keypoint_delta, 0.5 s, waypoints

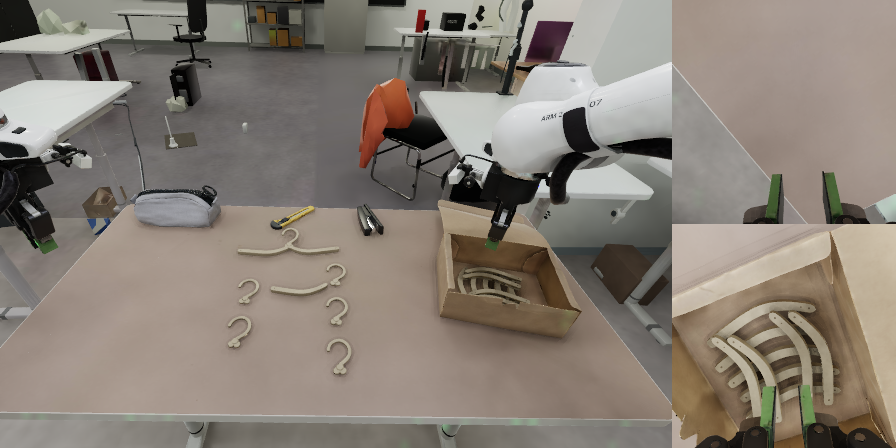R 345 444 541, 1 100 0, 51 0 86, 14. L -503 394 447, 0 100 0, 86 0 -50, 29. Camera 577, 2 60 80, 100 -3 0

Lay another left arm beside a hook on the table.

R536563500500500497496499509 L500500500496500502504500498
